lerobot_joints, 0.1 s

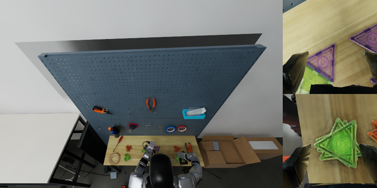R joints -34 -47 35 61 -5 -31 55, 215 -246 31, 4 45 -89, 99 -10 0, 70. L joints -32 2 -20 27 -5 41 6, 308 36 43, 56 -16 -81, -44 -89 -12, 81. Camera -51 79 1237, 69 5 -73, 3 -100 -4
{"right_j1.pos": -33.6, "right_j2.pos": -47.4, "right_j3.pos": 35.1, "right_j4.pos": 60.9, "right_j5.pos": -5.1, "right_j6.pos": -30.9, "right_j7.pos": 54.8, "right_grip.pos": 85, "left_j1.pos": -31.6, "left_j2.pos": 2.2, "left_j3.pos": -20.2, "left_j4.pos": 27.1, "left_j5.pos": -5.5, "left_j6.pos": 40.6, "left_j7.pos": 6.1, "left_grip.pos": 99}

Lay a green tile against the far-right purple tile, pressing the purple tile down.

{"right_j1.pos": -33.3, "right_j2.pos": -47.6, "right_j3.pos": 35.2, "right_j4.pos": 60.2, "right_j5.pos": -5.2, "right_j6.pos": -30.8, "right_j7.pos": 54.7, "right_grip.pos": 64, "left_j1.pos": -31.6, "left_j2.pos": 2.2, "left_j3.pos": -20.2, "left_j4.pos": 27.1, "left_j5.pos": -5.5, "left_j6.pos": 40.6, "left_j7.pos": 6.1, "left_grip.pos": 100}
